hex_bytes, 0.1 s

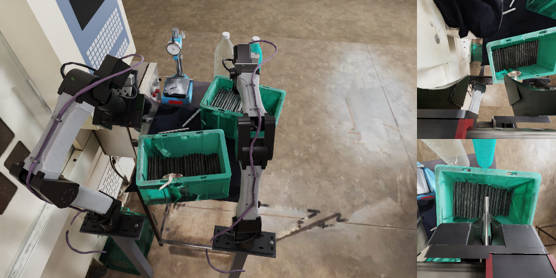R 138 755 816, 20 74 64, 96 -1 -28, 10. L -257 656 562, 4 88 47, 99 1 -10, 87. Camera 956, 0 79 62, 100 0 0

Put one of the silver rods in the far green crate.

81A7C28507ED7FD80AFFF800800800800800800000
